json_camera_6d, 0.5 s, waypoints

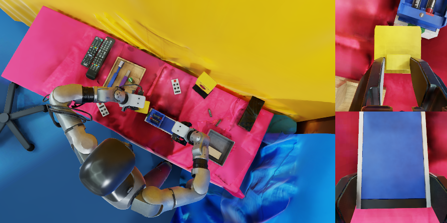R 47 87 1112, -53 -16 83, 48 -86 14, 66. L -131 -29 1079, 47 22 86, -21 97 -14, 27. Camera 1131, 0 -14 -99
{"right": {"position": [0.047, 0.087, 1.112], "rotation": [-0.698, -0.478, -0.533, 0.485, -0.863, 0.140], "gripper": 0.066}, "left": {"position": [-0.131, -0.029, 1.079], "rotation": [0.860, 0.116, -0.497, -0.211, 0.968, -0.138], "gripper": 0.027}}

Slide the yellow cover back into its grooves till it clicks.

{"right": {"position": [0.046, 0.087, 1.112], "rotation": [-0.698, -0.478, -0.533, 0.485, -0.863, 0.140], "gripper": 0.026}, "left": {"position": [-0.128, -0.018, 1.075], "rotation": [0.811, 0.273, -0.518, -0.396, 0.907, -0.142], "gripper": 0.000}}
